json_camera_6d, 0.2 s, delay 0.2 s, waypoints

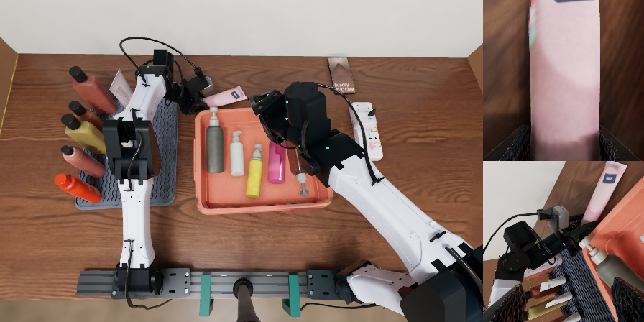R 42 -127 630, -48 -47 74, 44 60 67, 58. L -131 -196 904, 58 10 81, 41 82 -40, 42. Camera 802, 2 -36 -93
{"right": {"position": [0.042, -0.127, 0.630], "rotation": [0.757, -0.648, 0.081, 0.439, 0.597, 0.672], "gripper": 0.058}, "left": {"position": [-0.131, -0.196, 0.904], "rotation": [0.704, -0.559, -0.438, 0.407, 0.823, -0.396], "gripper": 0.042}}

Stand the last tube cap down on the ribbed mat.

{"right": {"position": [0.043, -0.127, 0.630], "rotation": [0.759, -0.647, 0.080, 0.438, 0.596, 0.673], "gripper": 0.057}, "left": {"position": [-0.131, -0.202, 0.893], "rotation": [0.706, -0.556, -0.438, 0.410, 0.826, -0.387], "gripper": 0.000}}
